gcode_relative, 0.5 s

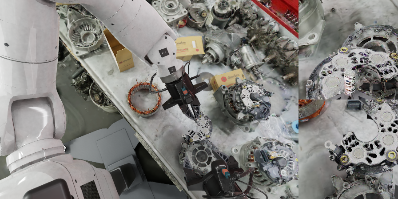R 331 -36 168, 12 63 -77, 98 -20 -1, 79. L 380 85 146, 17 -77 -61, -97 -4 -23, 8. Camera 193 39 762, 12 26 -96, 91 -42 0

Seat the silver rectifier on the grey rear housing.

T1 G91 G1 X3.6 Y-28.9 Z0.8 A0.0 B0.0 C0.0 S79.8
T2 G91 G1 X-2.9 Y-26.3 Z-11.3 A-4.2 B2.4 C1.2 S0.0
